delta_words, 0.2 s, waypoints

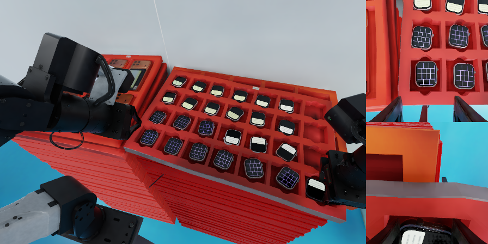R 262 481 154, -9 100 2, -25 0 -97, 47. L -171 325 278, 20 82 54, 94 0 -34, 47. Camera 465, -11 77 62, 99 14 0

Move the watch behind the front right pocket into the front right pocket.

R close 8 L right 0 tipaway 0 close 1
